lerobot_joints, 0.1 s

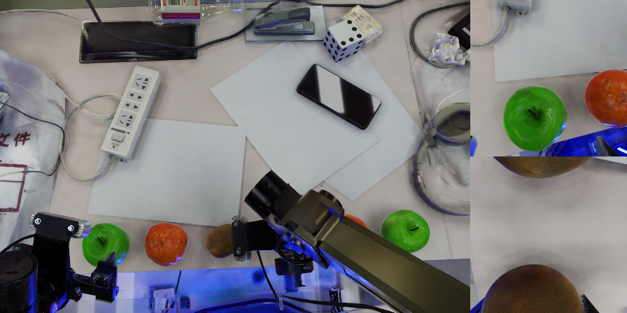R joints 37 94 60 -54 1 -48, 231 -135 31, 1 1 -100, 100 -9 1, 56. L joints -22 59 47 -41 -1 0, 260 195 141, 52 -21 -83, -37 -93 1, 83. Camera 189 -33 756, 28 -5 -96, -17 -98 0
{"right_j1.pos": 37.5, "right_j2.pos": 93.7, "right_j3.pos": 60.4, "right_j4.pos": -53.7, "right_j5.pos": 1.1, "right_j6.pos": -48.1, "right_grip.pos": 67, "left_j1.pos": -22.4, "left_j2.pos": 58.6, "left_j3.pos": 47.4, "left_j4.pos": -41.4, "left_j5.pos": -1.1, "left_j6.pos": 0.1, "left_grip.pos": 99}

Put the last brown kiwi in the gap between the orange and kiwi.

{"right_j1.pos": 37.3, "right_j2.pos": 94.5, "right_j3.pos": 59.4, "right_j4.pos": -51.6, "right_j5.pos": 0.9, "right_j6.pos": -48.3, "right_grip.pos": 18, "left_j1.pos": -22.4, "left_j2.pos": 58.6, "left_j3.pos": 47.4, "left_j4.pos": -41.4, "left_j5.pos": -1.1, "left_j6.pos": 0.1, "left_grip.pos": 100}
